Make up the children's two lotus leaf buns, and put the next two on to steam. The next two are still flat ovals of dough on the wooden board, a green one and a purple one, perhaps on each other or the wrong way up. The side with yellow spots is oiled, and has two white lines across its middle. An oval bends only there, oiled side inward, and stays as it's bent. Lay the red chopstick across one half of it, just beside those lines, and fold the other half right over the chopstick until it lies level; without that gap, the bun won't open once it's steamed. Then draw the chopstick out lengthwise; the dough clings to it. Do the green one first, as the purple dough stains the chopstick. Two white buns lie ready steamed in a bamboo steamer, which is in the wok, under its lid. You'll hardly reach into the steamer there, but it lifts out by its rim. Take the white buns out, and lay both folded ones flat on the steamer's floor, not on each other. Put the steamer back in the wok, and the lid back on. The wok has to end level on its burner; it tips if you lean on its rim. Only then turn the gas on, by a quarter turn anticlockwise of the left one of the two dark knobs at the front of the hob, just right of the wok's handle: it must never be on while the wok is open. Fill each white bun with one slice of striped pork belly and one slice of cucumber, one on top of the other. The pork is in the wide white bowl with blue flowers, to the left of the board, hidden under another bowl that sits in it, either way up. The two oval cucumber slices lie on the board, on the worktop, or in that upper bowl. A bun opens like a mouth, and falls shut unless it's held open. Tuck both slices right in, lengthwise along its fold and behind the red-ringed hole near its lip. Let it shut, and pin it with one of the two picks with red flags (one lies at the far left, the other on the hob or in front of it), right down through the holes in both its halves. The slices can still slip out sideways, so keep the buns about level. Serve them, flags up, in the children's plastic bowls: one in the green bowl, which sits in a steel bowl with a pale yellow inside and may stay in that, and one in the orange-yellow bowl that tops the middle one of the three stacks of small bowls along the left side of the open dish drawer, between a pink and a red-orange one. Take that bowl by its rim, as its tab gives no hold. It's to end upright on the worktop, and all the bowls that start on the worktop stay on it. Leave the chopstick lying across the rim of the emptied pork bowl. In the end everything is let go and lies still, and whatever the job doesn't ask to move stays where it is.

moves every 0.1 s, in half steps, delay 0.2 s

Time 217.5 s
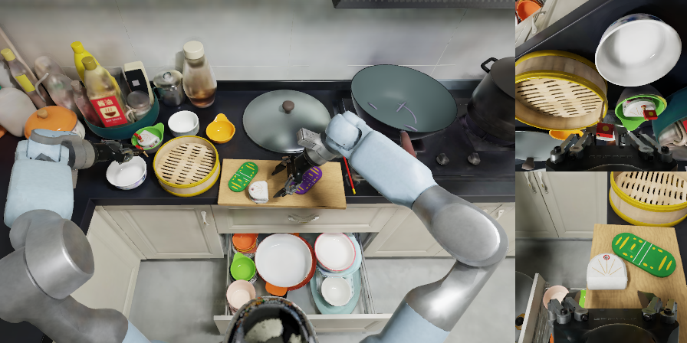C555 R513708381442581497497501600082e599631304 L416690404540567562417497556025e425610282

L547498490498512500490
L561500483496518500490
L577500481494522503490
L547498490496512502490e497498492
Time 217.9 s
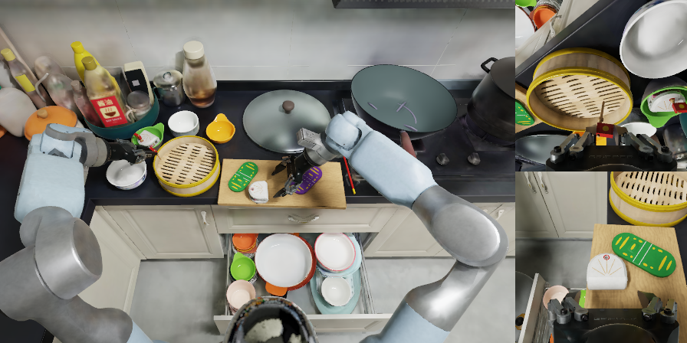C555 R513708381442581497497501600082e599631304 L427690401545570556424498565025e428609282

L549500488496512500490e491498493
L563496485496518500490
L579498481496522502490
L547500490498512500490
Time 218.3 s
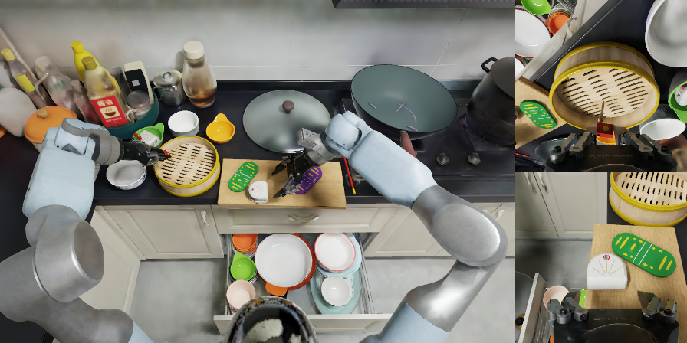C555 R513708381442581497497501600082e599631304 L438690398550572548431499573025e429608281

L547502486496512500490e492502499
L561502483494518501490e492502501
L579496483494522501490
L547498490496512502490
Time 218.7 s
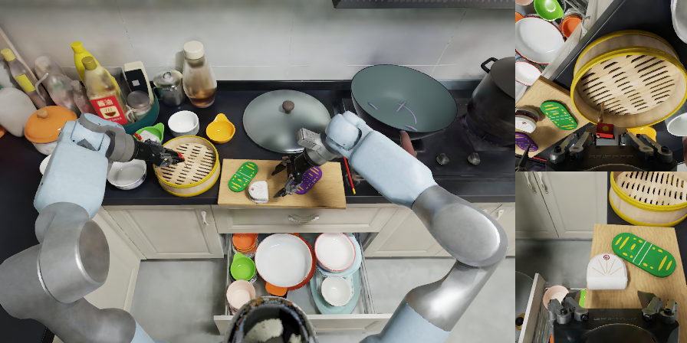C555 R513708381442581497497501600082e599631304 L449691394554574540440501580025e431608282

L547502488496512502490e492502503
L559502483496518500490e486506505
L579496483496522500490
L547498490496512500490
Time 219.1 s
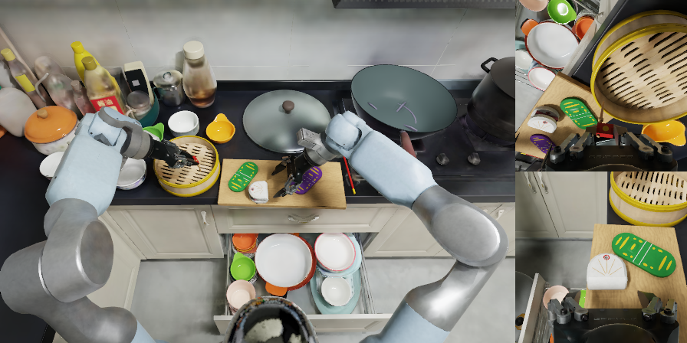C555 R513708381442581497497501600082e599631304 L460691392557576532449503586025e431608283

L547500490496512502490e491506509
L559500485494518503490e487510513
L581496481496522500490
L547498490498512500490
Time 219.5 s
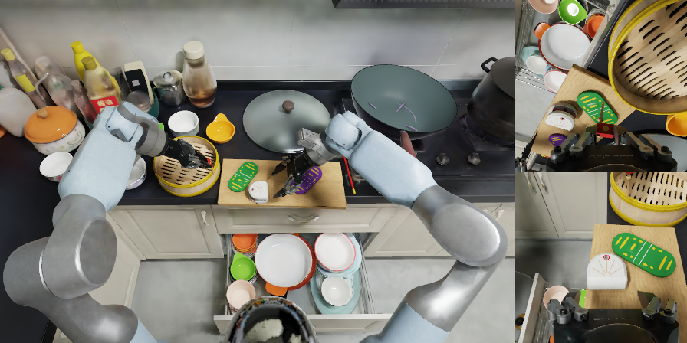C555 R513708381442581497497501600082e599631304 L472691389559578522459505591025e431609285

L545502488496512500490
L559502485494518501490e494514523
L577502481494522503490e496516528
L549496490498512498490
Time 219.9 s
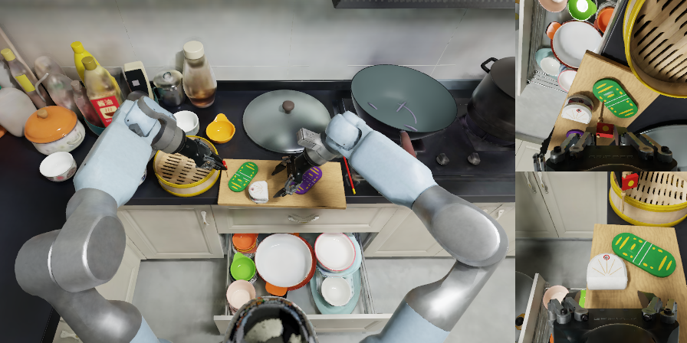C555 R513708381442581497497501600082e599631304 L484692385560579512471507595025e433611289

L543498488498512500490
L547500486496514502490
L553500487496514502490e496518526
L539500491496512500490e480520524
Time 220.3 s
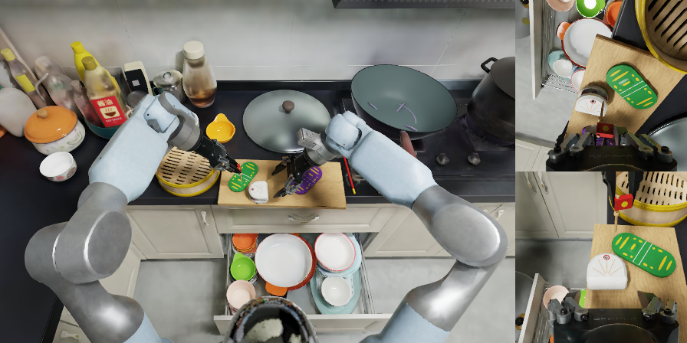C555 R513708381442581497497501600082e599631304 L493691383560580506479509597025e433613293

L534496493498510498490
L524498494498506500490
L514506495e485512509
L508512497e473516512
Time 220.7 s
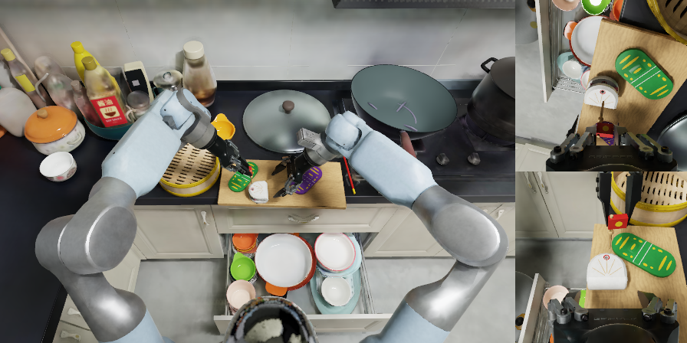C555 R513708381442581497497501600082e599631304 L499692381560580500485511598024e432616296

L510512495498502498490
L510512495
L506512497
L506510495500502500490e483512510
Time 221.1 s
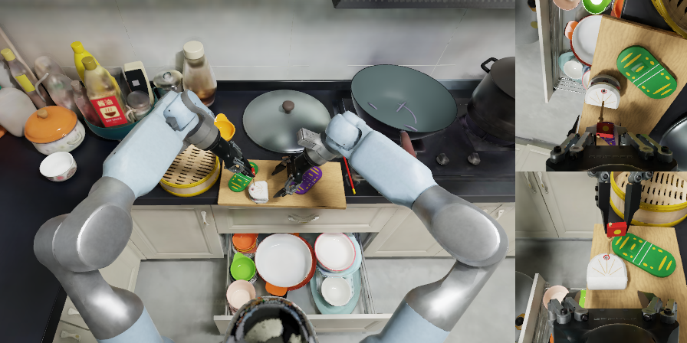C555 R513708381442581497497501600082e599631304 L500694381560580500485511598024e429617298

L508510495e479514510
L508508495
L506506495
hold
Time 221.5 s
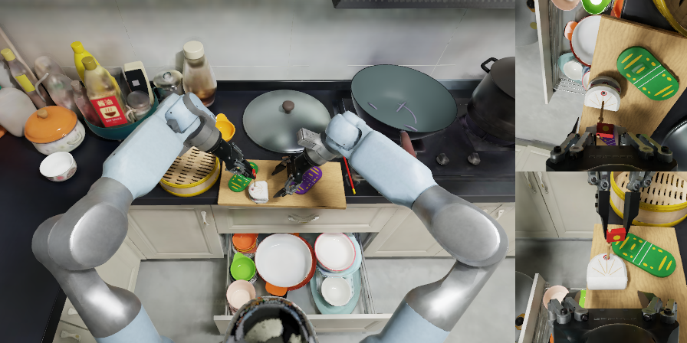C555 R513708381442581497497501600082e599631304 L501696381560580500486511598024e427619299

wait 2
L496502498
L492502499
L490504501
L490504501
L488506499e482512506
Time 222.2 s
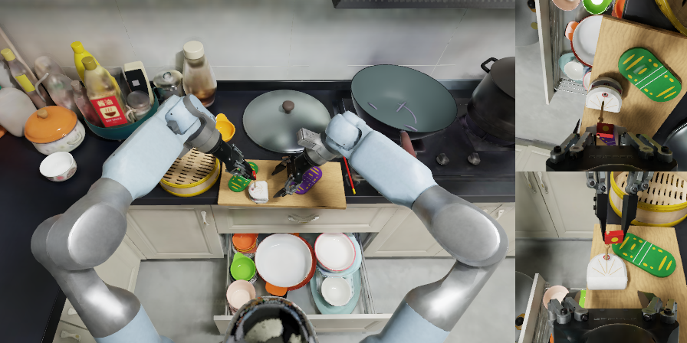C555 R513708381442581497497501600082e599631304 L500696381560580499486511598024e426620299

L488506499e480512506
L496502498
hold
hold
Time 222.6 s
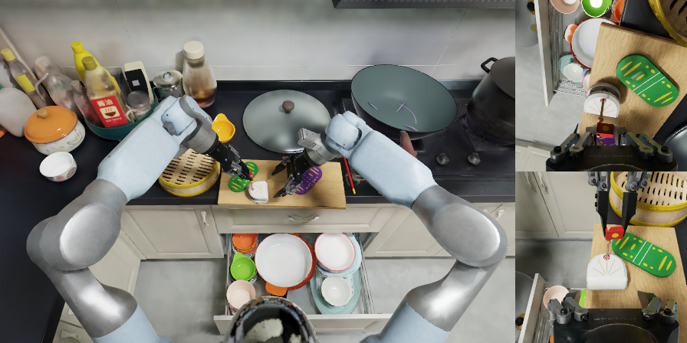C555 R513708381442581497497501600082e599631304 L498697381560580499486511598024e424621299

L500504500
L500508500
L500508500
L500508498
L500510500
L500508500
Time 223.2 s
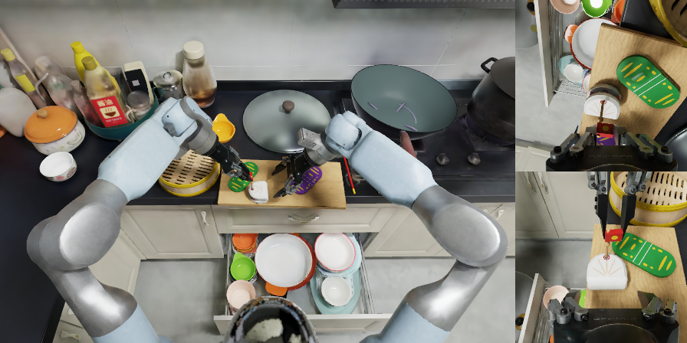C555 R513708381442581497497501600082e599631304 L498699381560580499486511598024e423621300

L500508500e491510507
L500510500e489510507
L500512498
L500512498
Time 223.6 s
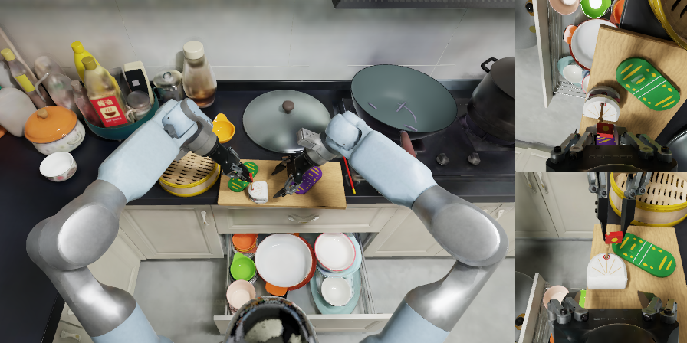C555 R513708381442581497497501600082e599631304 L498700381560580499486511598024e422622300

L500508500
L500508500
L500510500
L500512498
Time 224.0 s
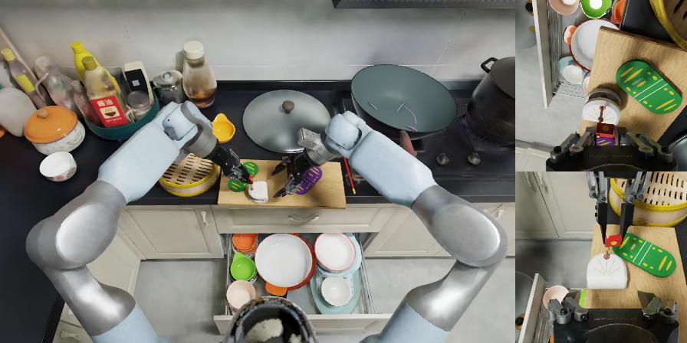C555 R513708381442581497497501600082e599631304 L498702381560580499486511598024e421623300

L500512498
L500510500
L500510500
L500510500
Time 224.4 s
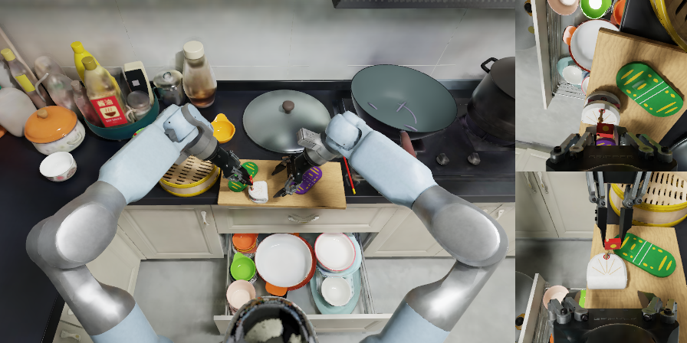C555 R513708381442581497497501600082e599631304 L498704381560580499486511598024e421623301

L500510500
L500510500
L500510498
L498508498500502500540
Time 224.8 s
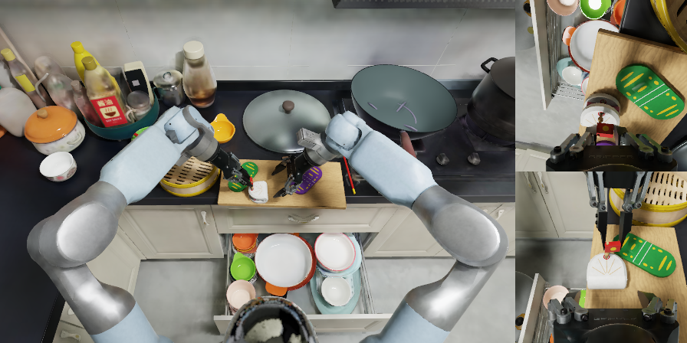C555 R513708381442581497497501600082e599631304 L498706381560580499486511598024e421624301

L498504500498502500540
L498502500498500500540
L500500502500500500535
L500500500500500500522
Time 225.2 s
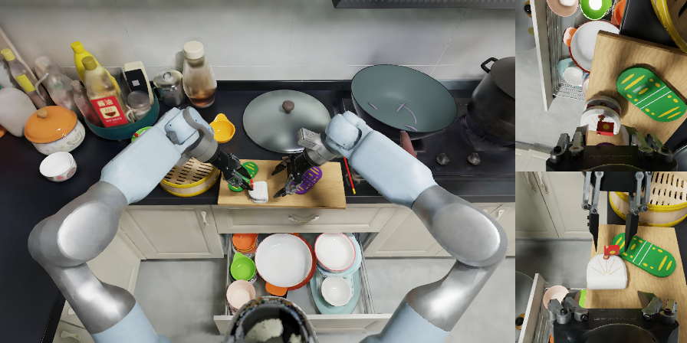C555 R513708381442581497497501600082e599631304 L498707381560580498487512598060e421624302

L500500500500500500512
hold
hold
hold
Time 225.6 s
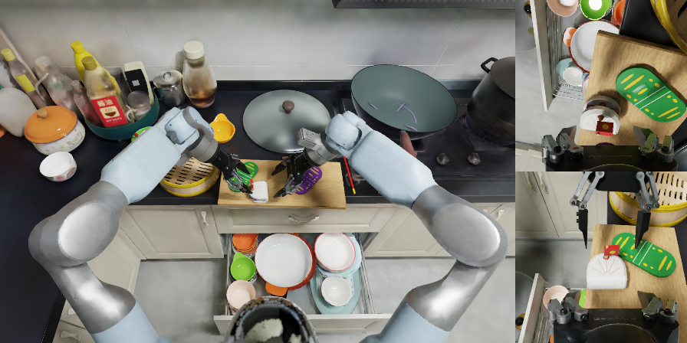C555 R513708381442581497497501600082e600631303 L498707381560580498487512598080e421624302

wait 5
R524502504502516502460 L516518495512508495500
R551504510504532504460 L531536489523514488500
R567506508505538506460 L534546481517514488500
R560508503505536506476 L533546483511510493500
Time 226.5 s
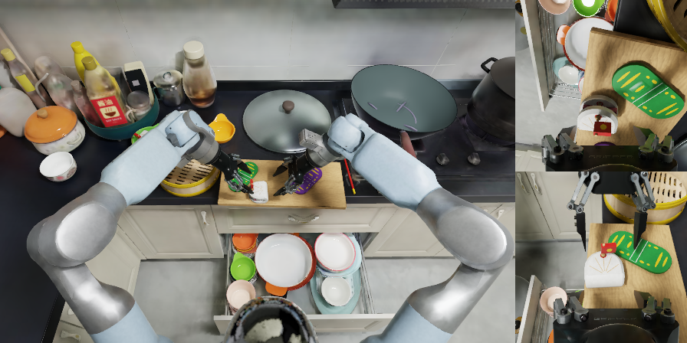C555 R518708383441580506508499600053e604631299 L501710381563578503492503600080e419625302

R558508503503536506488 L527542490506506497500
R558508503503536506495 L521538492
R559508505505536506500e535494439 L514526497
R558508503505536506500e525488440 L508514497
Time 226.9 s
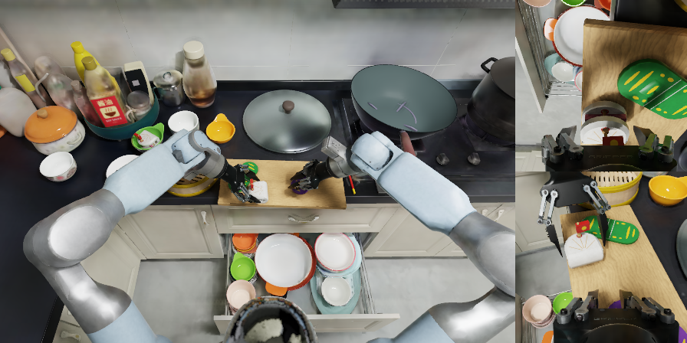C555 R531710385442577525536497593029e616632288 L506718379566575504496498600080e417627303

R563508505504538504500 L504504500500500500460
R563508505504538504500 L502502500500500500460
R558508503505536506500 L502500498500500500460
R559506505503536506500e508488451 L502500498500500500460
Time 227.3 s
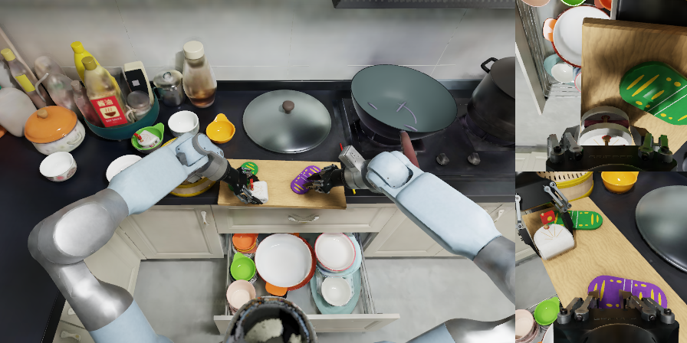C555 R545711387450573546563495578029e623632275 L507720379566575504496498600066e417628304

R561508505503538506500e496474454 L502500498500500500460
R563506509506538503500 L502500498498500500460
R554510503504532504500 L502470498
R546506502502528504500e498488474 L502440500
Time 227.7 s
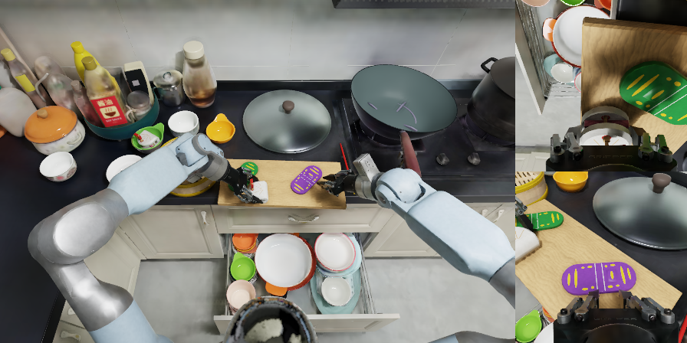C555 R556712389460570559580496560029e625632268 L507720379565575504496498600066e417627303

R539502505502524504500e486478481 L503428506
R549504506504528502500 L503456506
R559508507504536504500 L500486502e509490493
R555508505505534506500 Le508494497
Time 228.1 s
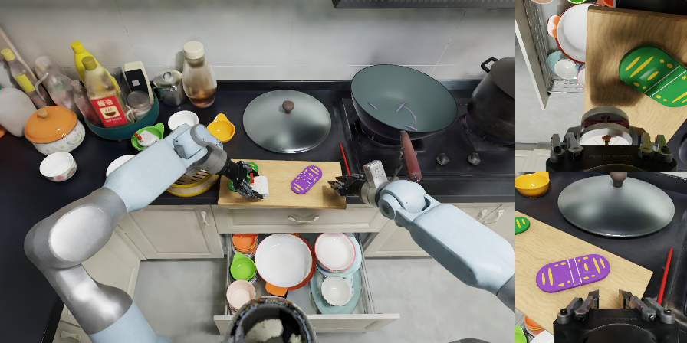C555 R568713391473567569592497538029e626631263 L507710379565575504496499600066e418625301

R545506504503528506500
R536506503502522504500e495492494
R520502502502512502500e494490499
R518504500500510500500
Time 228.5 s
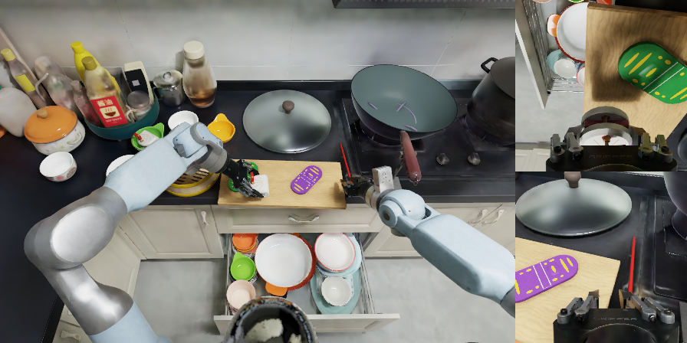C555 R575713392484565574598500521029e626631261 L508710379565576503496499600066e419624301

R522502504502512502500
R520502504502512502500
R518504500500510502500
R514502501500508500500
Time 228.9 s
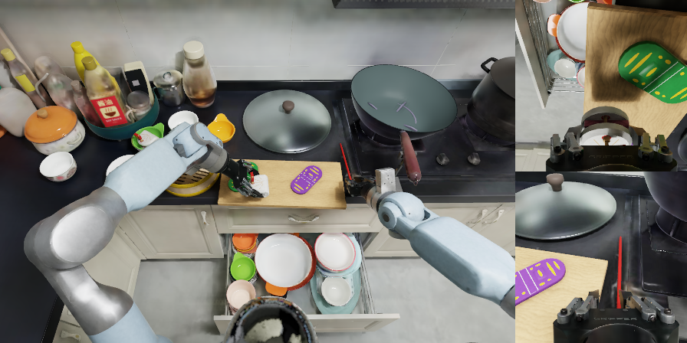C555 R579714392489564576599500514029e626630261 L508710379565576503496499600066e419624301

R512502501500508500500
R510502501502508502500
R510502501502506502500
R510504501500506502500
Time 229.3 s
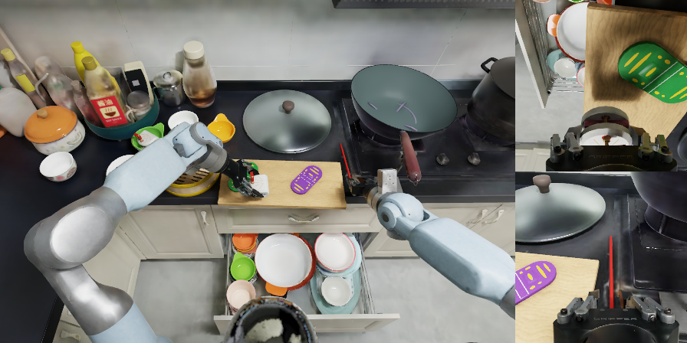C555 R582714392493563577600501508029e626630261 L507710379565576503496499600066e419624301

R508504501
R504502500
hold
hold
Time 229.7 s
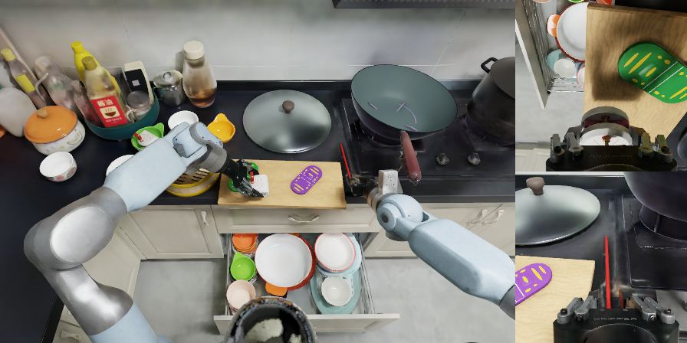C555 R583714392494563577600501506029e625631262 L507710379565576503496499600066e419624301

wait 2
R500518522 L488484523500492500490
R498534542500498500500 L476466546500484500490
R495542553 L471456559502480498490
R497524536 L483470538502488500490
R498516524 L479488540502488500490
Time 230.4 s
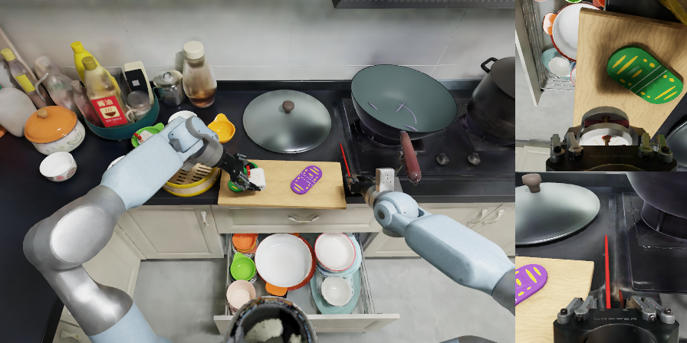C555 R583720399494563577600501506029e624631268 L504705386565575509487499599066e419624301

R496514524 L472498553500484500490
R496520528 L464502567500480500490
R496514520 L478502546500486500490
R497504508 L480502544500486500490
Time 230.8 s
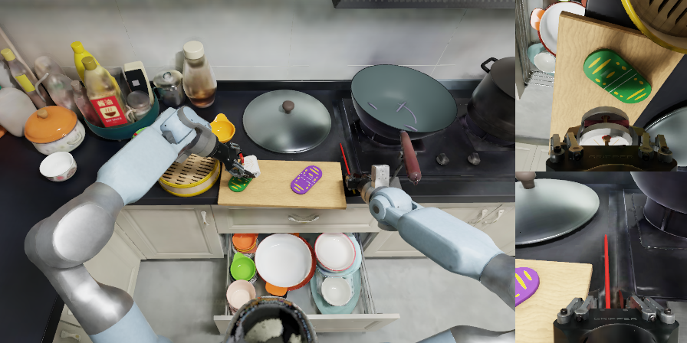C555 R582723404494563577600501506029e623631274 L498703396564575517477498597066e420625302

R496502500 L473502555500484500490
R496502500 L464504567500482500490
R496502500 L476502546500486500490e517506517
R496502500 L478502546500486500490e517506517
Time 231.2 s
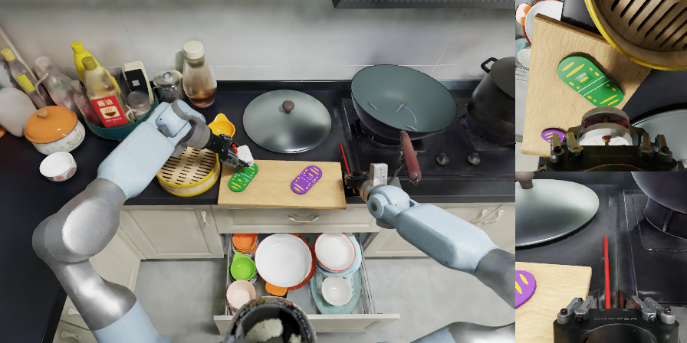C555 R582723405494563578600501506029e622632276 L492703407561575523467498594066e421627305

R498502500 L471502557500484500490
R498502498 L464502567500480500490
R498502498 L476504544500486500490
R498502500500498500472 L480502544500488500490
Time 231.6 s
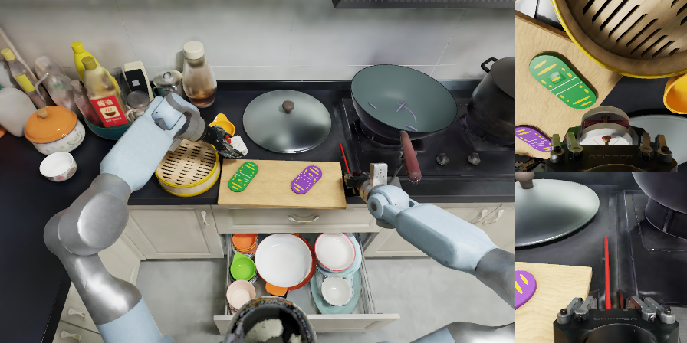C555 R582723405494563577600501506029e622632276 L486703417558575530456498590066e423629309

R498502500500498500472 L471502557500484500490
R500502498498500500482 L466504567500482500490
L476504546500488500490
L478504544500486500490
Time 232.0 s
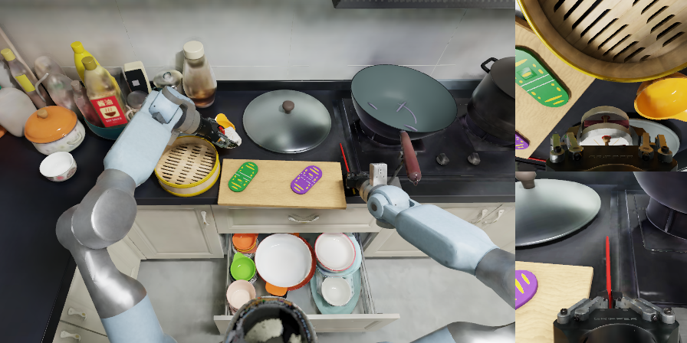C555 R582723405494563577600501507006e622632276 L480703429554576536446498584066e426634314

L473504557500482498490
L466506567500482500490
L476508544500488500490
L481522540502488500490
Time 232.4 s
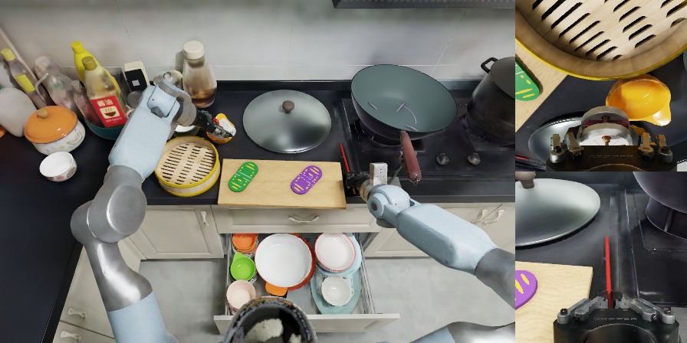C555 R582723405494563577600501507006e622632276 L475703438551576541438499578066e428638318

L478538546500484500490
L480544542498484500490
R500480500 L492544525500492500490
R500458500 L499542510
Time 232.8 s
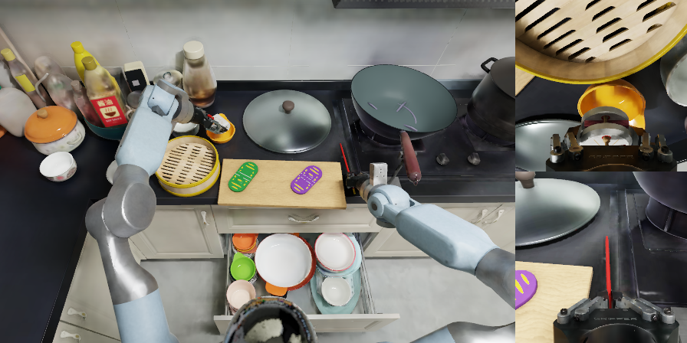C555 R582723405494563577600501507006e622631275 L470709447546576546430498572066e430644322

R500440504 L504546500
R499432508 L504548498e502508504
R499454508 L506532497e506504503
R499478508 L502522498
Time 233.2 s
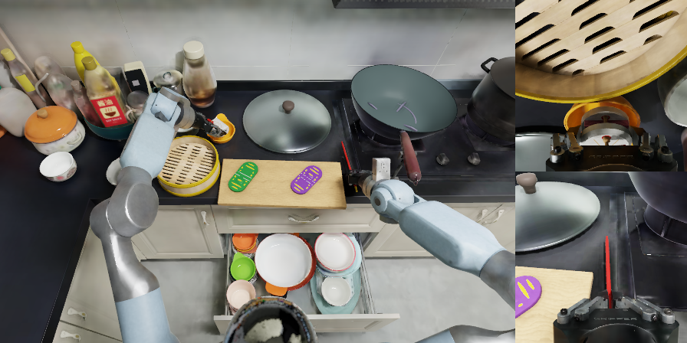C555 R582716404494565576600501507006e621629273 L470717448546575548430498571066e430647324

R500494504 L504510500500500500514
R500494504 L504506500500500500509
R500494504 L504504500500500500507
R500494504 L502504500
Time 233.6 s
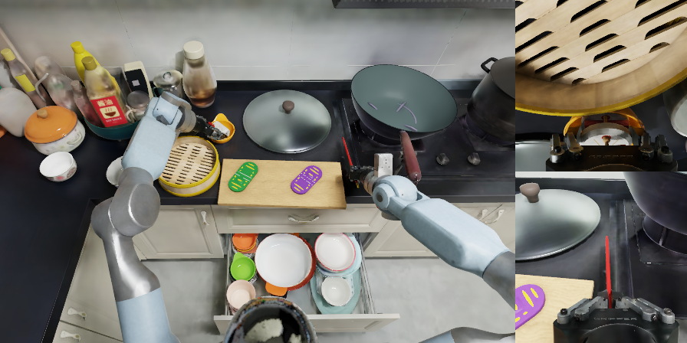C555 R582713404494564576600501507006e621629272 L470719448546575548430498571072e430648324

R500494504 L502506500
R500494504 L502506500
R500496502 L504504500
R500496502 L504504498
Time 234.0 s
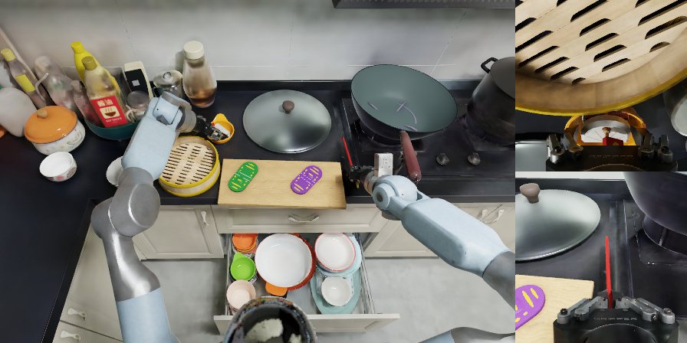C555 R582713405494564577600501507006e621629272 L469719448545575548429498571072e430647324

L502504498
L502504500
L495482494
L491462487
L482442481
L480444480
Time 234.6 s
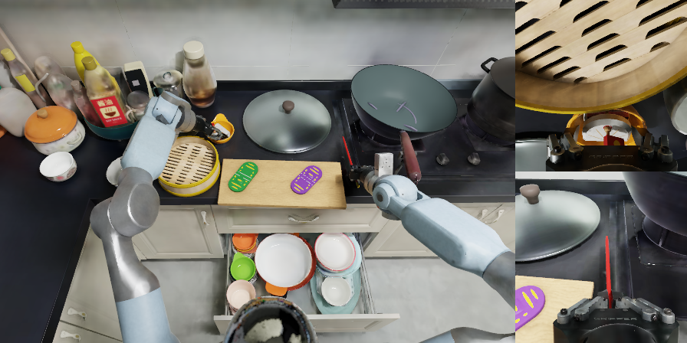C555 R582713405494564577600501507006e621629272 L468714447546575548430498571072e429645322

L482458481
L486470483
L489476485
L491478489
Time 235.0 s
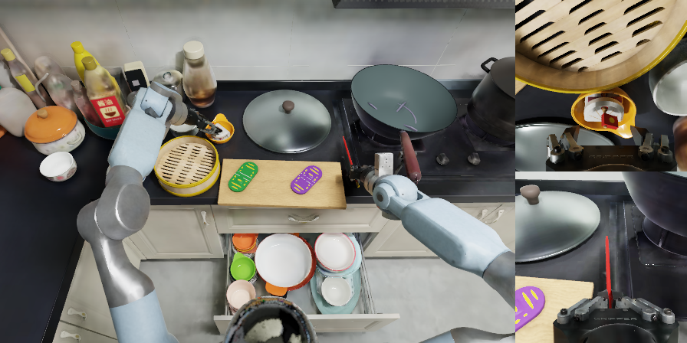C555 R582713405494564577600501507006e621629272 L465705444546575548429498571072e428640319

L491484491
L493488493
L495492492e508490495
L495494494e510490497
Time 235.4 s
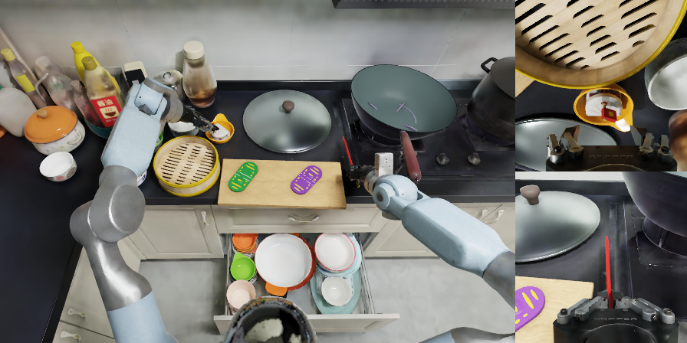C555 R582713405494564577600501507006e621629272 L463701442546575548429498571072e427638317

L497494494
L499494494
L499494494
L498496496
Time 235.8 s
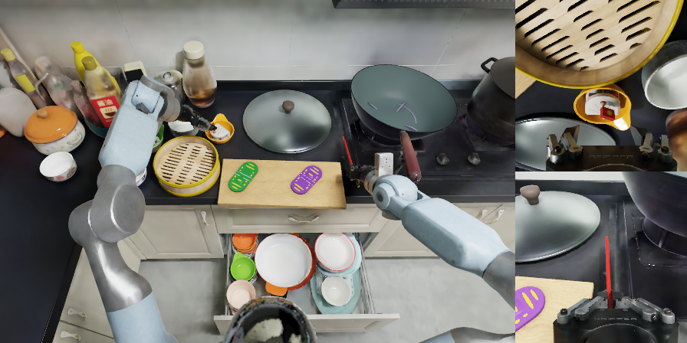C555 R582713405494564577600501507006e621629272 L462699441545575548429498571072e427636316

hold
hold
hold
hold
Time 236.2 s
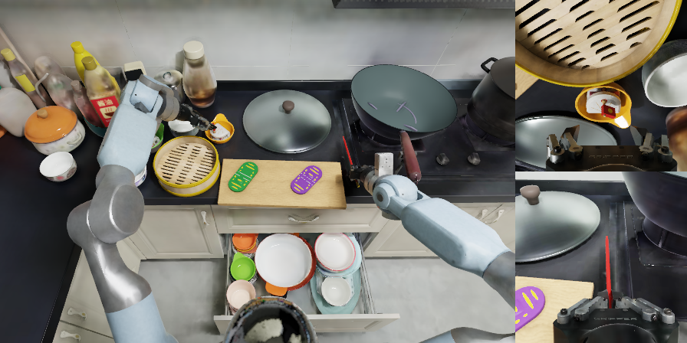C555 R582713405494564577600501507006e621629272 L462698440546575548430498571072e425634313

hold
R469500495500490500495 L508494479505498494500
R439498489500478500495 L516486458513496487500
R429502486500474498495 L523480446513496485500
R431504486500476498495 L531482443511498485500
R426506484498476500495 L531482443513498485500
R430504484498476500495 L527482445515498487500e460472435
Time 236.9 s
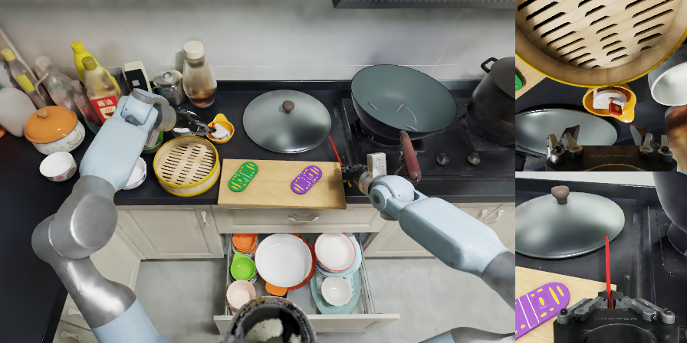C555 R569711403482563576597501523006e621628272 L464695433549566557426497568072e417628302

R433504486498476498495 L529484445513498487500e464476437
R428506484498476498495 L525486444513496487500
R431504486498476500495 L519484446513496487500
R433504488498476500495 L523484446513496487500
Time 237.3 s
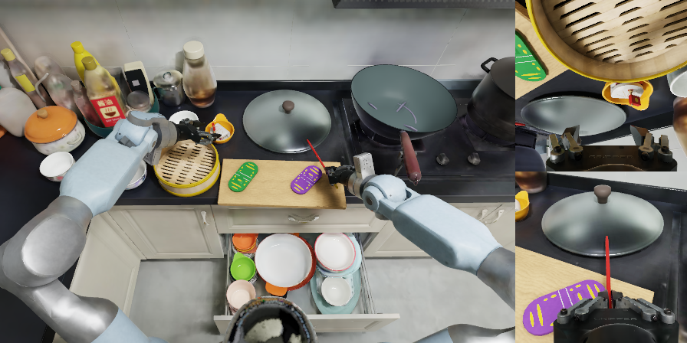C555 R554711401468563571592501540006e619628275 L468690424553554565424497565072e408624290

R433504488500476498495 L525482446515496485500
R433504488500476498495 L523486446513498485500
R433502488498476500495 L515494467487486469500
R431502488498476500495 L507500487466472453500
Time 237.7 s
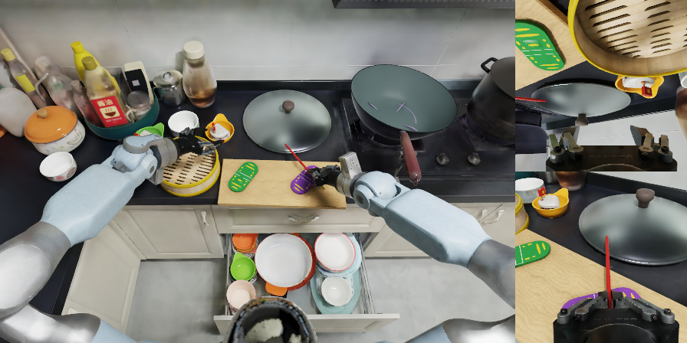C555 R540711398456563564583501556006e616627279 L471686414556541572422498562072e400624280

R433502490500478500495 L504498498464472453500e492508499
R433502490500476500496 L506502497462472453500e494506501
R431502488498476500495 L502502500460470451500
R433502490500478500495 L504502498462472451500
